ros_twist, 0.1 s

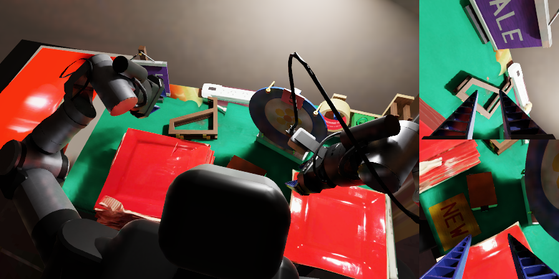R 331 -156 147, 25 47 -85, 90 -44 2, 60. L 492 249 133, 59 -6 -80, 75 -34 57, 36. Camera -76 -40 843, 55 13 -83, 24 -97 0

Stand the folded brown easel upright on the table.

right_twist: {linear: {x: 0.009, y: -0.009, z: -0.002}, angular: {x: 0.04, y: -0.02, z: 0.00}}
right_gripper: {position: 0.060}
left_twist: {linear: {x: 0.028, y: -0.030, z: -0.039}, angular: {x: -0.45, y: 0.33, z: 0.41}}
left_gripper: {position: 0.036}
